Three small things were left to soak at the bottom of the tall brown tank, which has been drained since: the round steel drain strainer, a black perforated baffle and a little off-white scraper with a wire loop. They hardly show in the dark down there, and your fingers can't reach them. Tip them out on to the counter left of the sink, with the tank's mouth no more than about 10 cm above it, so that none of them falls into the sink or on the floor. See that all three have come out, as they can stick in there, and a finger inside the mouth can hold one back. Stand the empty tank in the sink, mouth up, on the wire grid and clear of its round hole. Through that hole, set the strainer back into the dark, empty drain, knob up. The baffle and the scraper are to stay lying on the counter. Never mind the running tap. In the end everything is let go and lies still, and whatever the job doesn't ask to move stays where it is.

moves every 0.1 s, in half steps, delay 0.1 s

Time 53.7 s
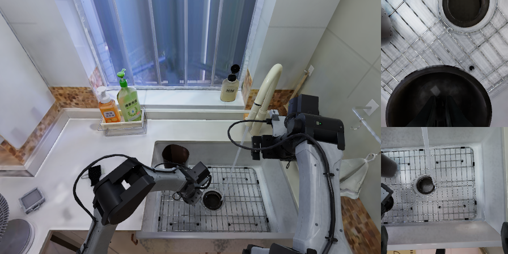C547 R564627337498591542600504496098 L505714339511598519575505434011

L557532520500516494490
L562534530501516492490
L573548537503516492490
L552536523502514494490
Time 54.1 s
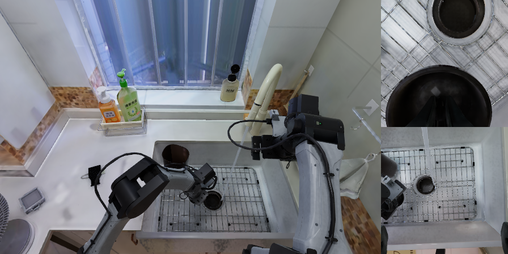C547 R564627337498591542600504496098 L511723342512598518572504431011

L550534523500514494490
L552528527502514494490
L556530530501512492490
L544530525500512494490
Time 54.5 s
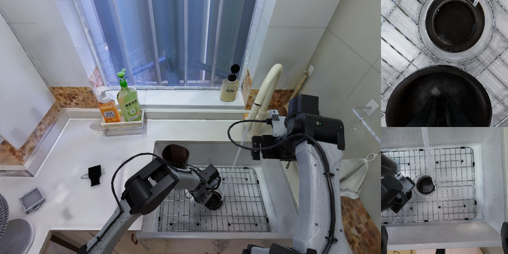C547 R564627337498591542600504496098 L517730346513598518569504428011

L540522521500510494490
L533508516502510494490
L529504514502508494490
L529504514502508494490
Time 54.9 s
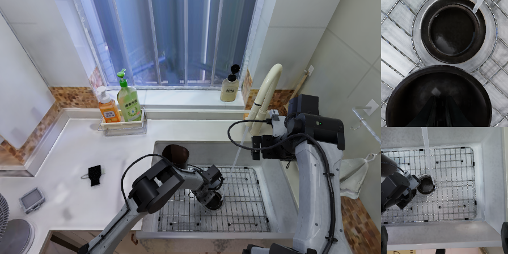C547 R564627337498591542600504496098 L520735348513598517567504426011

L529508516500508494490
L527508514500508494490
L527508512500508496490
L527508512500508496490
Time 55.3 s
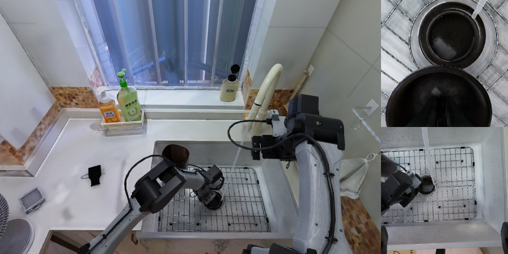C547 R564627337498591542600504496098 L522738349514597517566503425011

L525506510500506496490
L518502507500506496490
L516498505500506496490
L516496505500506496490
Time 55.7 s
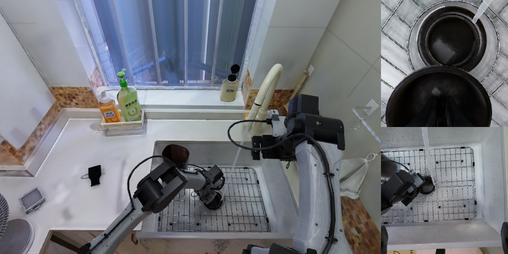C547 R564627337498591542600504496098 L523739350515597517566504425011

L516494505500506496490
L516494505500506496490
L516494505500504496490
L516494505500504496490
L516494505500504496490
L514494505500504496490
L514494505500504496490
L512496503
L510496503
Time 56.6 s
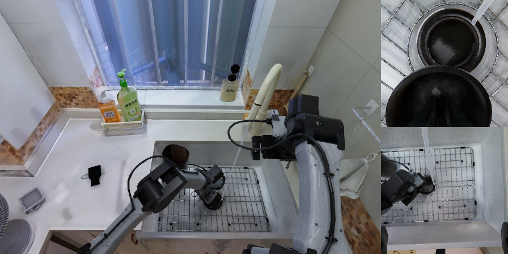C547 R564627337498591542600504496098 L524739351515597518566503425011

L510498503
L510498503
L510498501
L510498501
L508498501
L508498501
L508498501
L510498501
L510498501
L508498501
L506498502
L504498502
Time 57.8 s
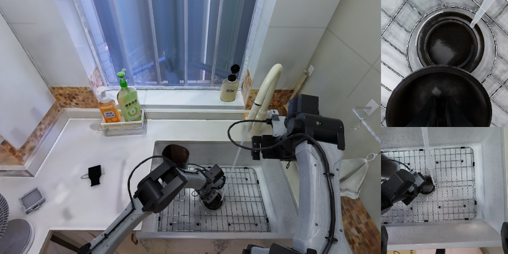C547 R564627337498591542600504496098 L524739351516597518565503424011

hold
hold
hold
L520518507
L539536515
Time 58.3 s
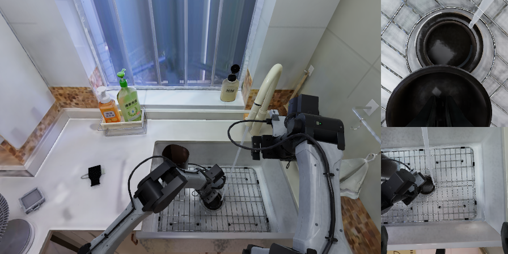C547 R564627337498591542600504496098 L525739351516597517565503424011

L547554521
L549560515
L539558509
L531552508
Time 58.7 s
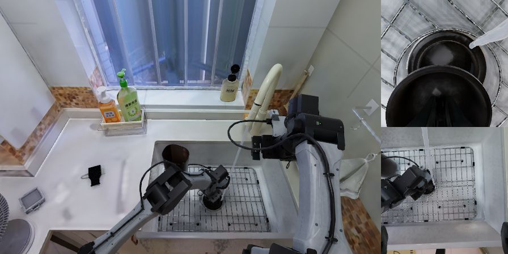C547 R564627337498591542600504496098 L533749355516597517564503423011

L516546503
L508546501
L504540498
L504536500
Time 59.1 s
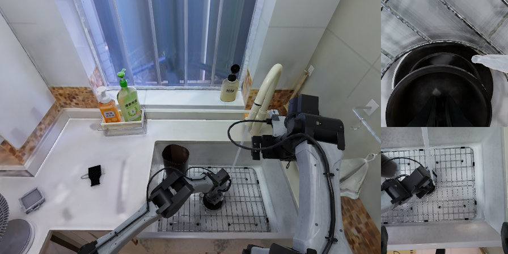C547 R564627337498591542600504496098 L534757355516597516563503423011

L508528501
L510524503
L510514503
L510512503
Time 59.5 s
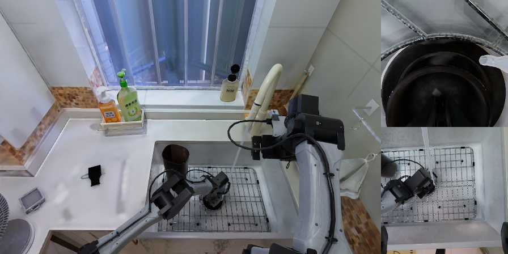C547 R564627337498591542600504496098 L533762355515598516563503423011

L510512503
L510512503
L508516501
L508518501
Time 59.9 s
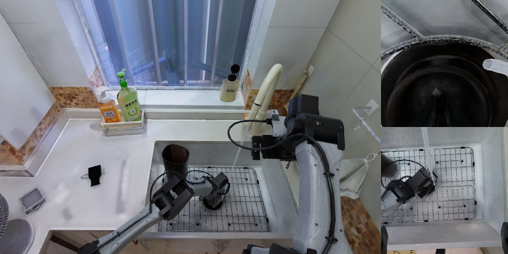C547 R564627337498591542600504496098 L534765355516597516563503423011

L508516501
L506510500
L506504502
L506500502
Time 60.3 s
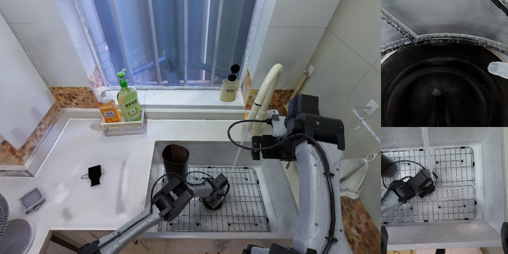C547 R564627337498591542600504496098 L534767355516597516563502423011

L506500502
L506500502
L506500502
L506500502
L504502500
L504502500
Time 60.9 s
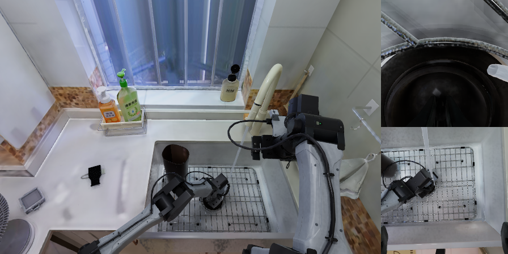C547 R564627337498591542600504496098 L534767355516597516563502423011

L504502500
L504500500
L504502500
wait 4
L502500500500500500516
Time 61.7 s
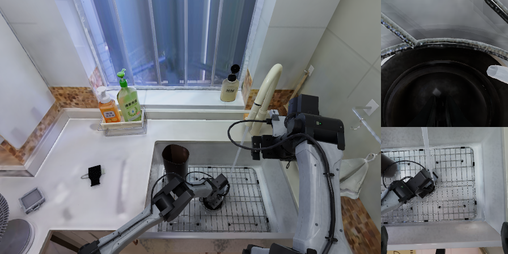C547 R564627337498591542600504496098 L534767355516597517564502423011

L502498502500500500516
L502498502500500500513
hold
L494504496
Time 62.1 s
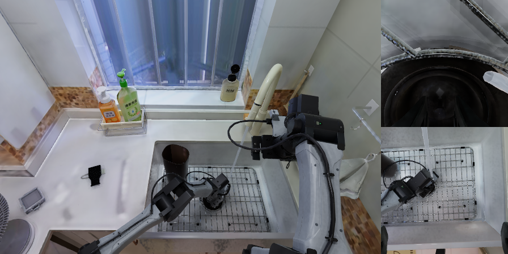C547 R564627337498591542600504496098 L535766356518597517564502423026

L494504496
L494506496
L494506496
L498482498500500500500
L500460502504500496500
L498424500504500496500
L504380506506500494500
L511342509507500491500
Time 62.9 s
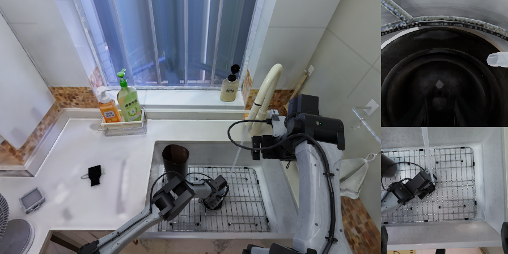C547 R564627337498591542600504496098 L532764353516597516564502423026

L511326511507500489500
L504328506507500491500
L496340498504500494500
L487374493
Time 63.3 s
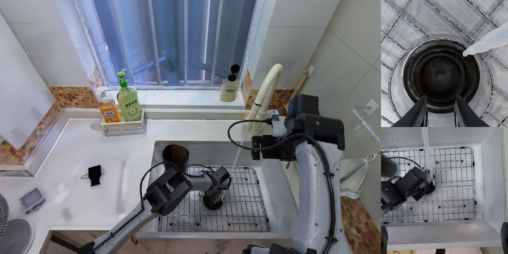C547 R564627337498591542600504496098 L534741354520596519564502423026

L487400491
L489434493
L492454495
L492466495
